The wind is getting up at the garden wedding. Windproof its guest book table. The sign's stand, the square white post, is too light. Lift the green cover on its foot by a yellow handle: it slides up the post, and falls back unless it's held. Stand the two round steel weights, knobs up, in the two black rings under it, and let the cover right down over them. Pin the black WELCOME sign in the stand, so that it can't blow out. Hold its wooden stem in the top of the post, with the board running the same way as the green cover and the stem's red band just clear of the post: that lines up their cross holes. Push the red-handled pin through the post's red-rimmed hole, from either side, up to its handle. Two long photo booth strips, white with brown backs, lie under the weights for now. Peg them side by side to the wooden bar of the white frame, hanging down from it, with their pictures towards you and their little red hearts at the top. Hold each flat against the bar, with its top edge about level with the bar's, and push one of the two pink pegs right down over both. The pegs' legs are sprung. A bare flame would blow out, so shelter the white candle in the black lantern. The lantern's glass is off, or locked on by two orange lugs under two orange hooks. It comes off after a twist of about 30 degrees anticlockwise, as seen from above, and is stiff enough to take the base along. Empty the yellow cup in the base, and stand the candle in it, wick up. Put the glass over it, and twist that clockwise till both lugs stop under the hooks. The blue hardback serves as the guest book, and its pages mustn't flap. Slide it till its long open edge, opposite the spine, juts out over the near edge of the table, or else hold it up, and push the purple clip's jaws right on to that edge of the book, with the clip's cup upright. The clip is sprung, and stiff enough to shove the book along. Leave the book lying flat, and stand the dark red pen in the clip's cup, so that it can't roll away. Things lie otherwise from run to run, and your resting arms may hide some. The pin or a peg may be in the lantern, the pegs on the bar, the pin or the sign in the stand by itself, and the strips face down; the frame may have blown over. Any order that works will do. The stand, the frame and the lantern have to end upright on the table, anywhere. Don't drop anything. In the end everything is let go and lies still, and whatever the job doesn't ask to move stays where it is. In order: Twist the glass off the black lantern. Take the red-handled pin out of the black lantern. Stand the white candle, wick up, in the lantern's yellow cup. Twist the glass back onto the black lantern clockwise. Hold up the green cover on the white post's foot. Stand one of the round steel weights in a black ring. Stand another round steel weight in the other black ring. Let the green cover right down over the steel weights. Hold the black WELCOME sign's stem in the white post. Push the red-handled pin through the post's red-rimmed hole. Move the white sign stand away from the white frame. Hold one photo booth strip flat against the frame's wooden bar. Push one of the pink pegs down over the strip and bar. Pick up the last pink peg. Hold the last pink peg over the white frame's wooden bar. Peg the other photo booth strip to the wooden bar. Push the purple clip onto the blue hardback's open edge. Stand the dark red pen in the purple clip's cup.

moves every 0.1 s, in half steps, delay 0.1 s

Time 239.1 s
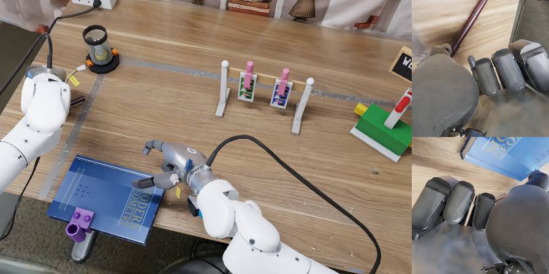C559 R468706354433574500482484403073e577667263 L405718412476597494447492584037e408638294

L498508498500500500486
L496512499500500500486
L495516497498500500495
L497518496
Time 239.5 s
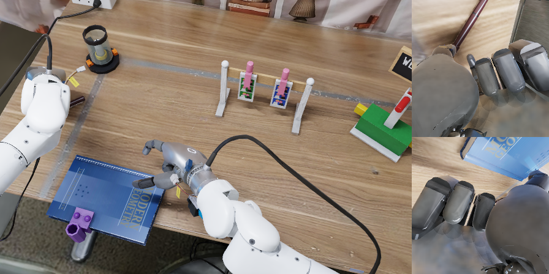C559 R468706354433574500482484403073e577667263 L405719412476597494447492584025e409639294

L498516498
L496512501
L494512499
L496514499498500498500
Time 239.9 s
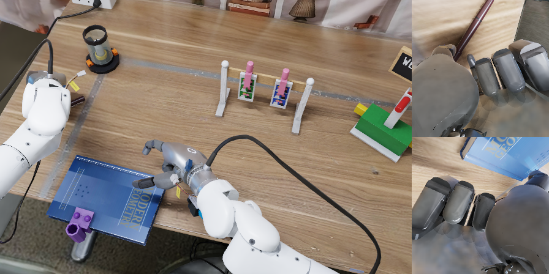C559 R468706354433574500482484403073e577667263 L404722411475597494447492584025e410640294

L496516499
L496514501
L496510501
L498506500
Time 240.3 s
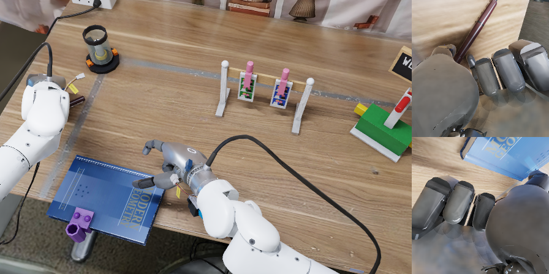C559 R468706354433574500482484403073e577667263 L403725411476597493447493584025e410641294

L500500500
hold
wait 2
L500504500500500500476
L500508500500500500476
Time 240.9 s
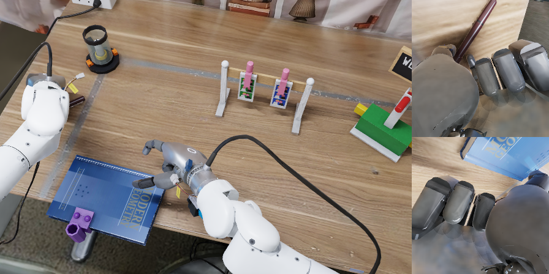C559 R468706354433574500482484403073e577667263 L403725411476597493447493584018e411641295

L500506500500500500493
L500504498500500500493
L502504498500500500493
L502504498
L502504498
L502504498
L502504498
L502504498
L502504498
L502504498
L502474498502500498493
L502444498503500493493
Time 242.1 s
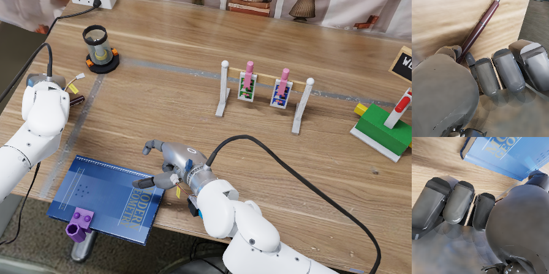C559 R468706354433574500482484403073e577667263 L403725412476597494447492584010e411641295

L499436484510500488493
L500442469515500483493
L504466450512500481493
L504472448512500481493
